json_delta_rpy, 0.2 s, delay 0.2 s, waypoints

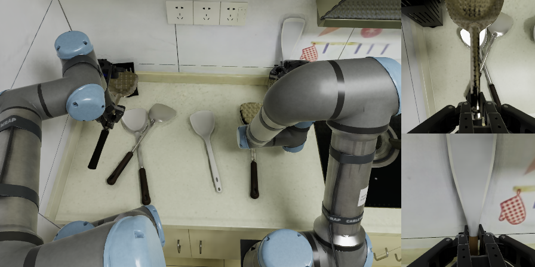R 667 -330 159, 95 0 -31, 0 -100 0, 22. L 352 239 212, 0 0 -100, -8 -100 0, 18. Camera -157 -55 994, 53 2 -85, 4 -100 0

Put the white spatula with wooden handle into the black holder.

{"right": {"position": {"x": -1.1, "y": -1.4, "z": -7.6}, "rotation": {"roll": 0.2, "pitch": 0.2, "yaw": 0.0}, "grip": 0.48}, "left": {"position": {"x": -0.1, "y": 0.3, "z": -0.2}, "rotation": {"roll": -0.3, "pitch": 0.1, "yaw": -0.3}, "grip": 0.00}}
